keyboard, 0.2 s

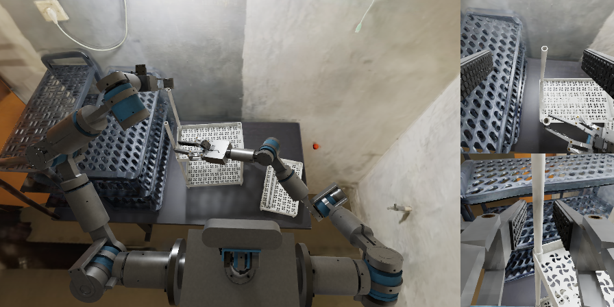R -218 908 582, -91 28 31, 33 1 94, 30. L -260 641 650, -5 71 70, 100 0 6, 92. Camera 1318, -2 86 52, 100 2 0

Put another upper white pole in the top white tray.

R> a9 f1 w4 L> z2
